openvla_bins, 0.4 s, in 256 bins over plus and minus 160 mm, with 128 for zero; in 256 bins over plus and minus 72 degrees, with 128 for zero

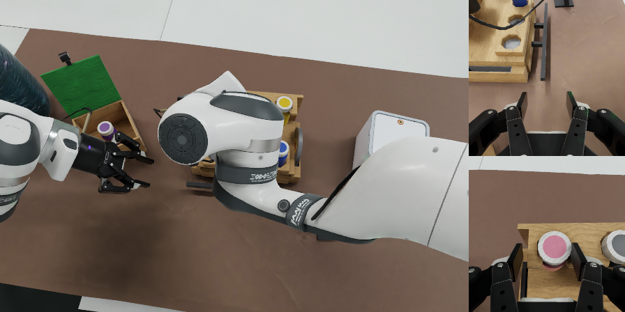R -45 -134 716, 7 -33 94, 99 10 -3, 58. L -203 40 701, 73 33 60, -6 91 -42, 56. Camera 777, 1 -42 -91

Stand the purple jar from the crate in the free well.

129 127 128 128 128 128 173 128 128 128 128 128 128 162
